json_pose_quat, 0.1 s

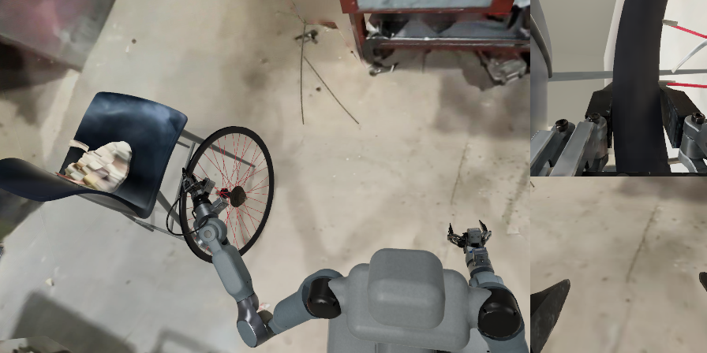R 304 -206 221, 81 13 -57, 15 -99 -2, 101. L 405 800 565, 79 58 -19, -6 -23 -97, 32. Camera 4 -5 1959, 25 32 -91, 9 -95 -31
{"right": {"position": [0.304, -0.206, 0.221], "rotation": [0.043, -0.885, -0.062, -0.460], "gripper": 0.101}, "left": {"position": [0.405, 0.800, 0.565], "rotation": [0.544, -0.712, 0.295, -0.332], "gripper": 0.032}}

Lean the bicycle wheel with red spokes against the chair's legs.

{"left": {"position": [0.405, 0.801, 0.564], "rotation": [0.543, -0.712, 0.295, -0.333], "gripper": 0.000}}
